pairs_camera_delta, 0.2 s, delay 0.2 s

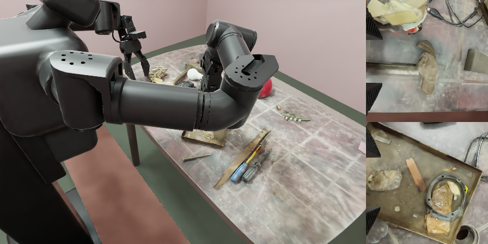R 106 -21 918, 2 67 75, 99 -9 6, 69. L -203 -212 1121, 23 88 41, -76 43 -49, 61. Camera 707, 0 -73 -68

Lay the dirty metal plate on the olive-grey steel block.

R: position x=-2 y=+23 z=+25 rotation rx=-4.7 ry=-2.6 rz=-1.2 grip=-1 | L: position x=+1 y=+28 z=+7 rotation rx=+0.1 ry=+1.2 rz=+6.3 grip=-1
